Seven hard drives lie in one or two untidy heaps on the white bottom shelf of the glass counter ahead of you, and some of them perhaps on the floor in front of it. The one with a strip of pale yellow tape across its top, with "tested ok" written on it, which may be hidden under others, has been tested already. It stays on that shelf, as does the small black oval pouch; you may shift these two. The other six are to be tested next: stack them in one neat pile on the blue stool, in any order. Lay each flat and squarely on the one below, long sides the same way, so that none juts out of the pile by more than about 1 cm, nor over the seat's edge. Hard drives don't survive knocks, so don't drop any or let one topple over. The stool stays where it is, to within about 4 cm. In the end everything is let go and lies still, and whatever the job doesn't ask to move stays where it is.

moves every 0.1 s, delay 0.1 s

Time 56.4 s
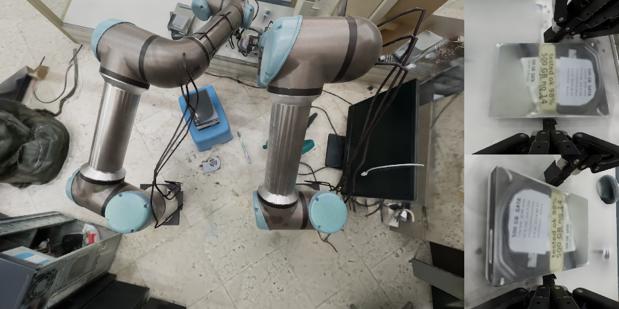C581 R538707422508577564518436575000 L508708430532595492475501403001

R501471501 L490474502
R495462502 L487462503
R476459506 L471459506
R460459509 L456458509
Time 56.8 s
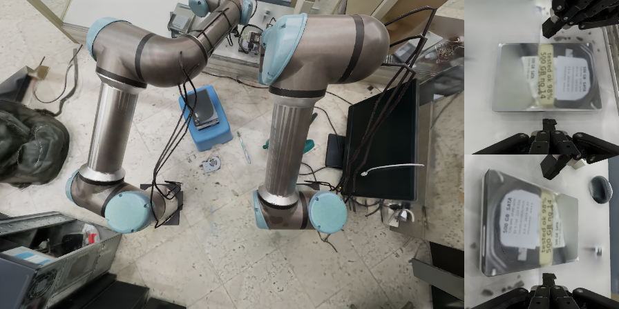C581 R539702422508577564518436575000 L505703430531595492475500403001

R439464513 L436465513
R423470516 L421471516
R412477519 L409478519
R406482521 L403483521
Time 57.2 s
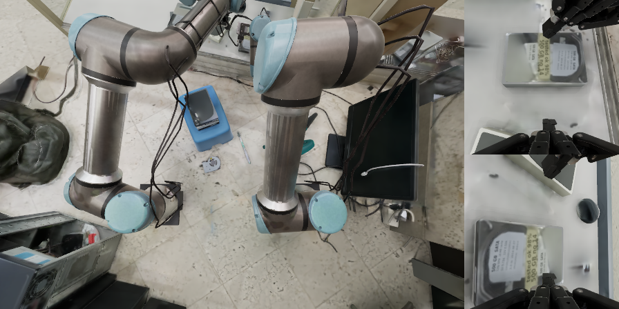C581 R526694425508577564518436575000 L492695433531595492475500403001

R403487522 L400486522
R401490523 L398487524
R404490523496499503500 L398489525503501500500
R408491522493498507500 L398491527507502500500
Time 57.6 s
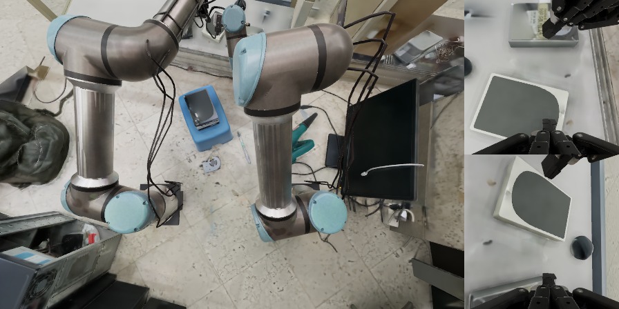C581 R502690431508576564518436574000 L469691439532595493475501403001

R416491521488497513500 L403491528512503500500
R422491520484496518500 L409492529516504500500
R429491519481496521500 L419492528520504500500
R434491518480496524500 L427491527521505500500
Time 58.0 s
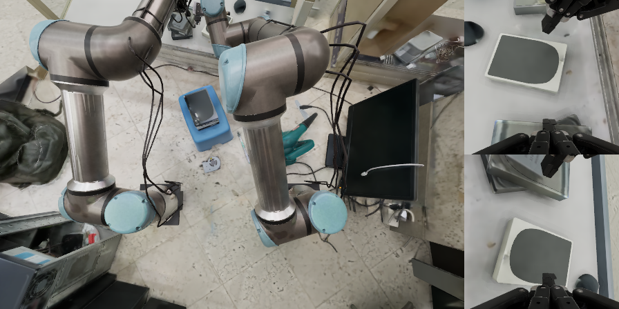C581 R481688436499582557522444580000 L446689446532595499473508404001

R441492518481497524500 L438489526521505499500
R447492518482498523500 L447490524520504499500
R453494519485499520500 L454492522517504499500
R456496519488500517500 L460494521514503499500
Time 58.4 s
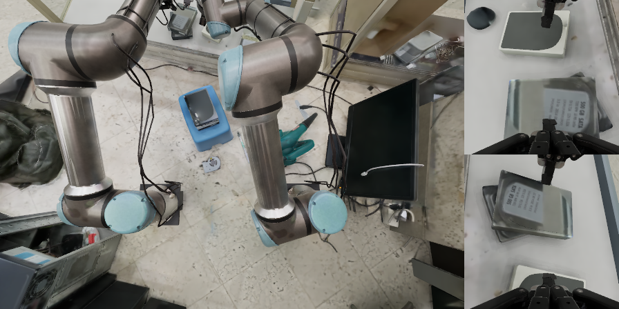C581 R466687441481588544529462588000 L431688453533593514470525408001

R465502516492500512500 L468500516510502499500
R474508513495500507500 L475507513506501500500
R484509509497500504500 L483509508503500500500
R491507505 L489507505
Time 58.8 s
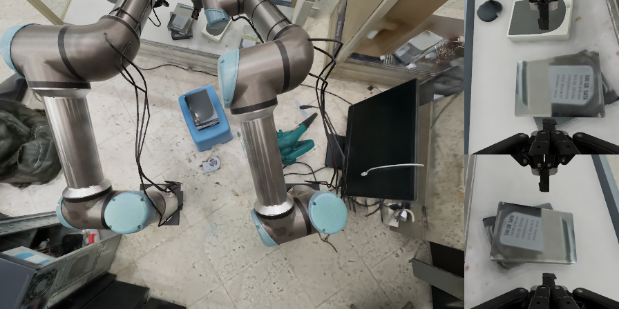C581 R456687445471588537532473591000 L423687457534591522468533411001

R496505503 L494504503
R500502502 L496502501
L497501501
L498501500
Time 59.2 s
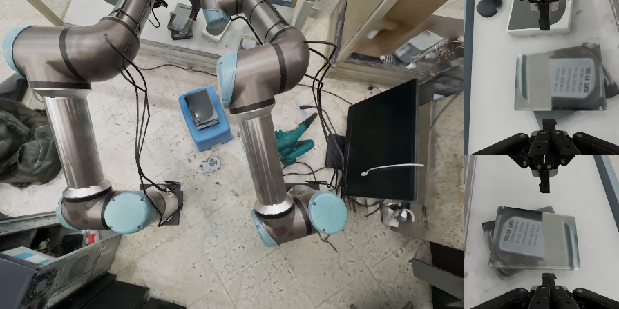C581 R454688446470588536532474591000 L421688458534591523468534412001

hold
hold
R502500501
hold
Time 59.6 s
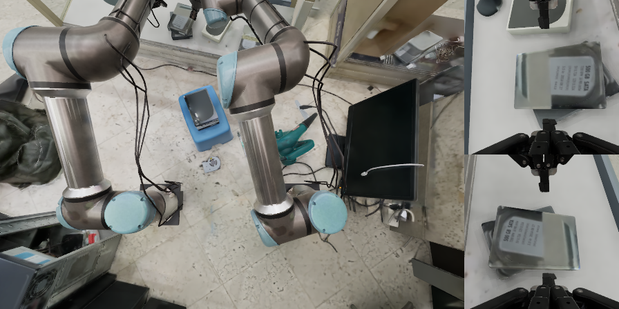C581 R455688446469588536532474591000 L421689458534591523468534412001

hold
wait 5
R498505500 L501504500
R497510500 L502509500
R496518500 L502517500
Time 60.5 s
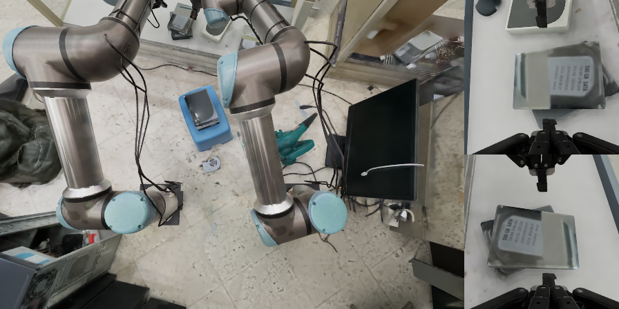C581 R455689446469588536532474591000 L421689458534591523468534411001

R496524500 L502524500
R496527501 L502530499
R497528501 L502531499
R496526501 L503529499
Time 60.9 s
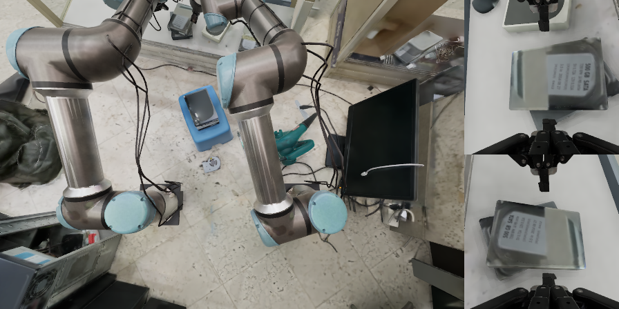C581 R454694446470588536532474591000 L421693458534591523468534412001

R496523501 L503526499
R495517501 L504520498
R495512501 L505515498
R495507502 L505511498
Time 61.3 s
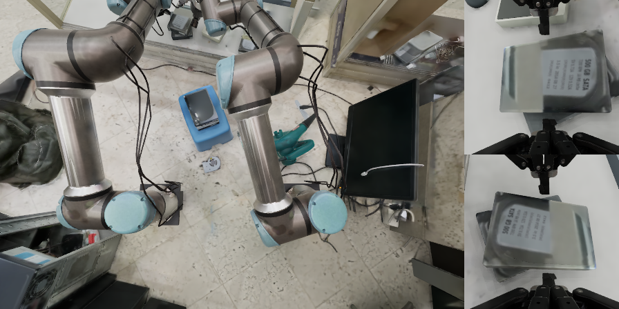C581 R453699446470588536532474591000 L422699458534591523468535412001

R495504502 L505508498
R495502502 L505506498
R495501501 L504504498
R495500501 L504503498
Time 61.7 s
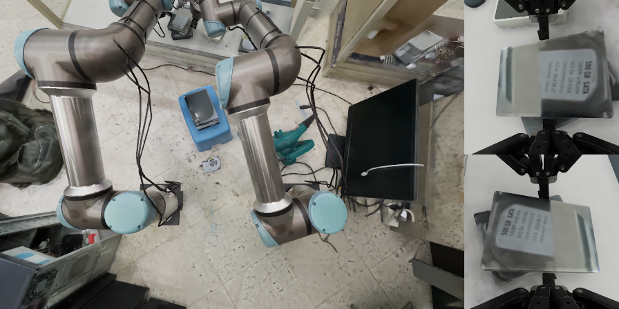C581 R452701447469588536532474591000 L423700457534591523468534412001

R495500501 L504502498
R495500501 L504501499
R495500501 L505500499
R494500501 L506500499
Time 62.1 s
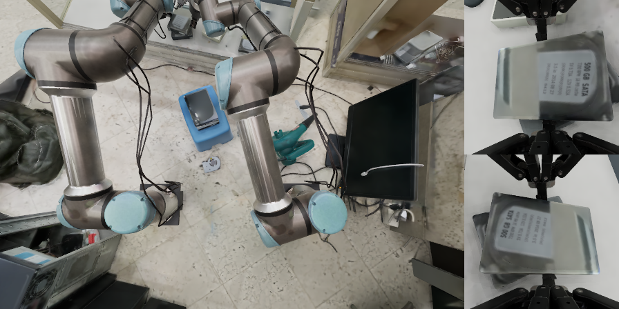C581 R452701447470588536533474591000 L423701457534591523469534411001

R493500500 L507500498
R493497500 L507498498
R493495499 L507496499
R493491499 L508492499
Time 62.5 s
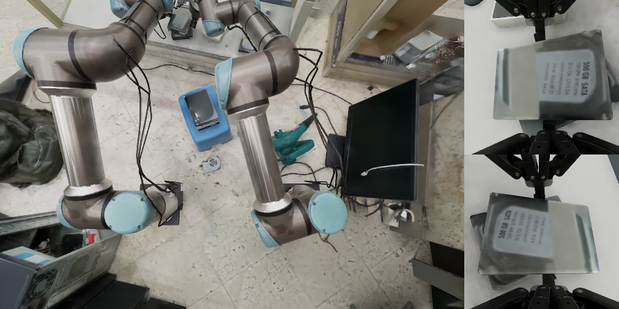C581 R452701448470588536533474591000 L423701456533591524469534411001

R493487498 L508488499
R493487498 L508489499
R493487499 L508492499
R493488499 L507495500
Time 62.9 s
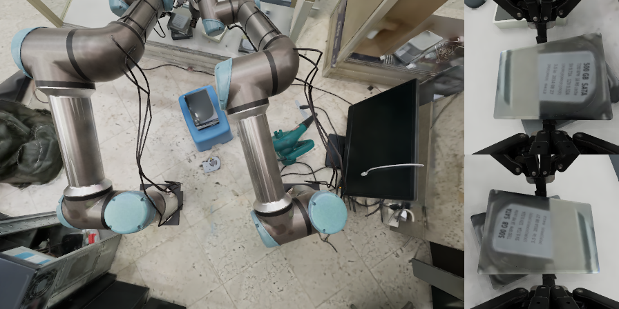C581 R452701448471589535533475591000 L423699456533591524469534411001

R493490499 L507498499
R493491499 L507499500
R493491499 L507499500
R493492499 L507499500
R493492499 L507499500
R493492499 L507499500
R493492499 L507499500
R493492499 L507500500
R493492499 L507500500
R493493499 L507500500
R493493499 L507500499
R494488496 L508495496
R495483493 L508491493
R497478485501498501500 L510486485500500499500
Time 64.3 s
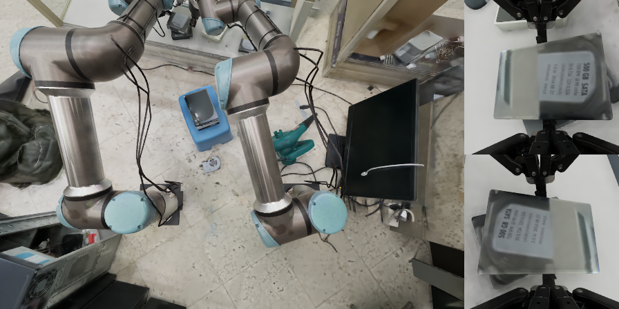C581 R452700447471589535533475591000 L423698456533591524469534411001

R499475479501497501500 L512482477500499499500
R502474468501495501500 L514481466500497499500
R504473460501494501500 L516480456500496499500
R507474449501492501500 L518480444500494500500
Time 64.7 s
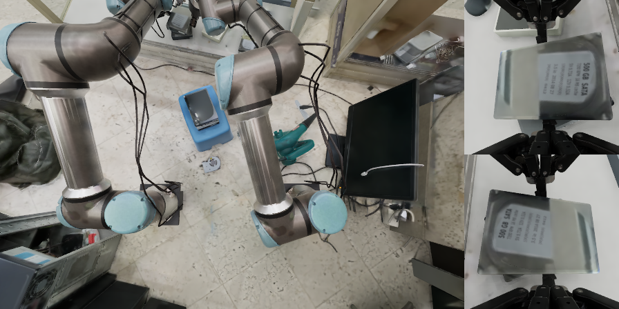C581 R453696443470589535531475592000 L424694451533591524470534411001

R510474442501491501500 L520481435500493500500
R511475435501489501500 L522482427500491500500
R513476431501488501500 L522482422500490499500
R513476429501487501500 L523483419500489499500
